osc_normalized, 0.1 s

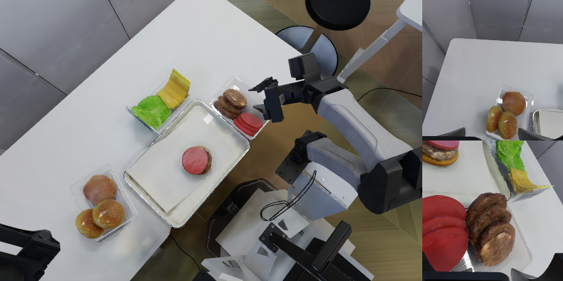R 244 -327 66, 66 46 -59, 75 -41 51, 54. L 347 300 297, 72 2 -69, 3 -100 0, 74. Camera 153 5 765, 15 -18 -97, -77 -64 0

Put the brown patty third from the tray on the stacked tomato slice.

[-0.001, 0.002, -0.010, -0.009, -0.001, -0.032, -0.51, 0.000, 0.000, 0.000, 0.000, 0.000, 0.000, -1.00]
